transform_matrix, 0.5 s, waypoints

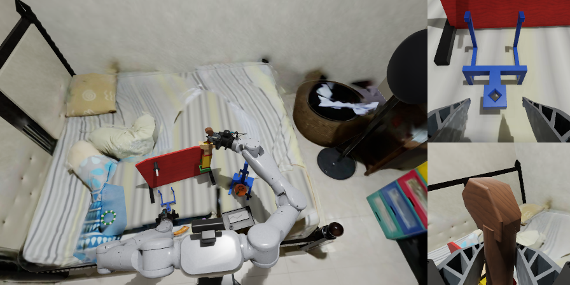R 579 -39 549, 54 83 -12, 80 -55 -23, 23. L 326 271 85, 70 10 -70, 14 -99 1, 53. Camera -106 -20 1524, 55 -4 -84, -10 -99 -2
right matrix: 0.258 0.801 0.541 0.579 -0.026 -0.554 0.832 -0.039 0.966 -0.228 -0.122 0.549; gripper: 0.023
left matrix: 0.696 0.141 0.704 0.326 0.103 -0.990 0.096 0.271 0.710 0.006 -0.704 0.085; gripper: 0.053

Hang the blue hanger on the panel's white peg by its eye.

right matrix: 0.253 0.800 0.544 0.586 -0.030 -0.556 0.831 -0.034 0.967 -0.227 -0.117 0.549; gripper: 0.000
left matrix: 0.705 0.142 0.694 0.322 0.100 -0.990 0.101 0.273 0.702 -0.002 -0.712 0.082; gripper: 0.052
